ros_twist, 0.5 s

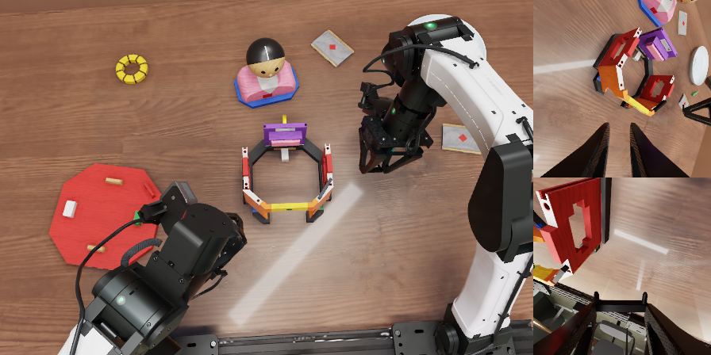R 291 -137 120, -39 27 -88, 10 -94 -33, 42. L 192 108 177, 56 -34 -75, 42 -66 62, 18. Camera 30 52 850, 33 0 -94, -6 -100 -2

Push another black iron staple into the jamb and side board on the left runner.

right_twist: {linear: {x: -0.042, y: 0.113, z: 0.024}, angular: {x: 0.05, y: 0.25, z: -0.26}}
right_gripper: {position: 0.000}
left_twist: {linear: {x: 0.000, y: 0.000, z: 0.000}, angular: {x: 0.00, y: 0.00, z: 0.00}}
left_gripper: {position: 0.019}
